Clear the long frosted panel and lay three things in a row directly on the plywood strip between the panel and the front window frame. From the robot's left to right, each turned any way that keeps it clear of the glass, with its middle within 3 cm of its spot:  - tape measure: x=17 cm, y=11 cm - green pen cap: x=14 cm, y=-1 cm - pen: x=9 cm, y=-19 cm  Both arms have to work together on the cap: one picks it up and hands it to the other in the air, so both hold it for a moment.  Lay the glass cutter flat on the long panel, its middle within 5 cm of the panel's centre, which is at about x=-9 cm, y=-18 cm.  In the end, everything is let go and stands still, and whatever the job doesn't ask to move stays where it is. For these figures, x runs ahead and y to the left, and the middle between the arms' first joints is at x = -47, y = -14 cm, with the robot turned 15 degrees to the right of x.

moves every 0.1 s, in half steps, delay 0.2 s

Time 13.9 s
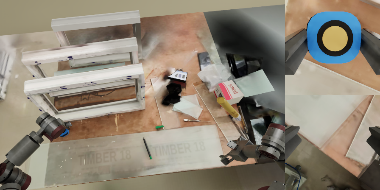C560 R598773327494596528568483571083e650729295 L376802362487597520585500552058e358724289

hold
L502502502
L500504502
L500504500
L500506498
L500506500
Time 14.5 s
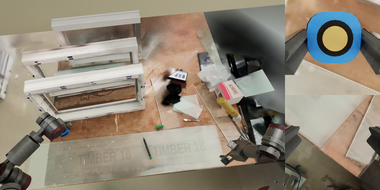C560 R598773327494596528568483571083e650729295 L377802363488597520585500552058e358724289

L500506500
L502506500500502498490
L502506500
L500506500
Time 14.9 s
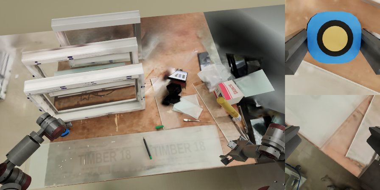C560 R598773327494596528568483571083e650729295 L377803362488597520585500552058e358724289

L498504500
L500504500
L500504500
L500504498
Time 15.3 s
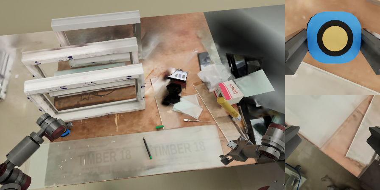C560 R598773327494596528568483571083e650729295 L377804362489597520586499551058e357724289

L500504498
L500506500
L500504500
L500504500
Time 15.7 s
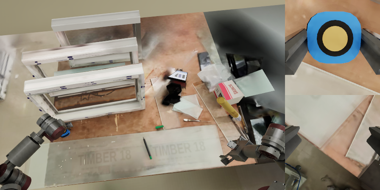C560 R598773327494596528568483571083e650729295 L377804362489597520586499551058e357725289

L500504500
L500500500
L500500500
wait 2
L500500500500500500525
L500500500500500500525
L500498500500500500522
